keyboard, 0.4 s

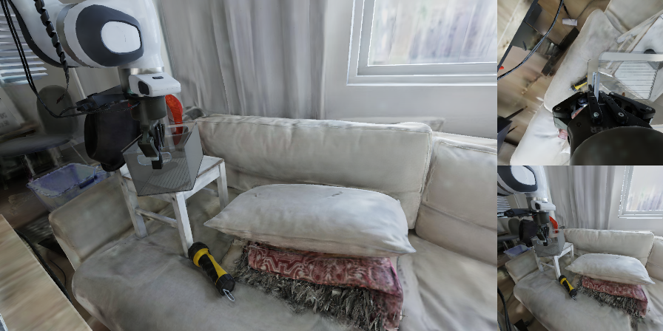R -240 248 542, -9 100 -1, -6 0 100, 5. Camera 655, -4 45 89, 100 8 0

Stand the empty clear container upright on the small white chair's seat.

> a18 f4 w38 e11 x5
